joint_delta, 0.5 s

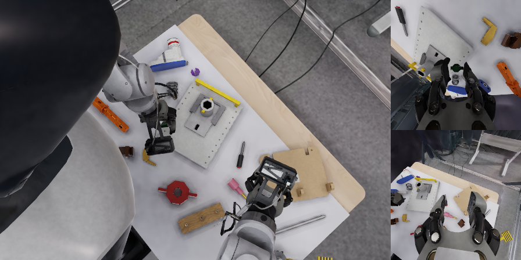R joints -114 -61 90 -125 -67 -8 27, 373 -204 248, 80 37 -47, 41 -91 -1, 54. L joints 25 -52 19 -105 79 -26 -37, 267 84 95, 12 -27 -96, -80 55 -25, 29. Camera 142 -192 1115, 17 20 -96, 76 -65 0

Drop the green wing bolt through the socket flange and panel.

R500500500500500500500501 L622537343615303631696471
